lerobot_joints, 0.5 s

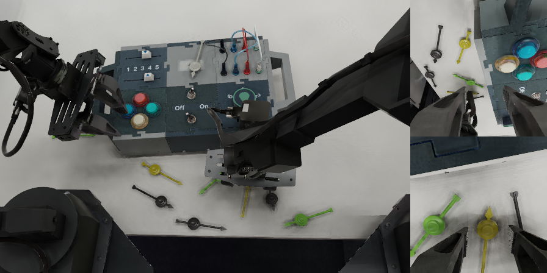R joints 69 23 41 -23 26 97, 135 -14 23, 16 -2 -99, -11 -99 0, 39. L joints 2 -13 56 -30 56 -61, 197 213 146, -5 -41 -91, 99 -14 1, 39. Camera -105 6 706, 44 9 -90, 3 -100 -8
{"right_j1.pos": 69.0, "right_j2.pos": 23.1, "right_j3.pos": 40.8, "right_j4.pos": -23.0, "right_j5.pos": 26.2, "right_j6.pos": 97.1, "right_grip.pos": 58, "left_j1.pos": 2.5, "left_j2.pos": -13.3, "left_j3.pos": 56.0, "left_j4.pos": -30.0, "left_j5.pos": 55.8, "left_j6.pos": -61.0, "left_grip.pos": 58}

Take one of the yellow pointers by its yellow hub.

{"right_j1.pos": 68.9, "right_j2.pos": 25.0, "right_j3.pos": 41.1, "right_j4.pos": -24.9, "right_j5.pos": 24.3, "right_j6.pos": 98.8, "right_grip.pos": 51, "left_j1.pos": 2.5, "left_j2.pos": -13.3, "left_j3.pos": 56.0, "left_j4.pos": -30.0, "left_j5.pos": 55.8, "left_j6.pos": -61.0, "left_grip.pos": 59}
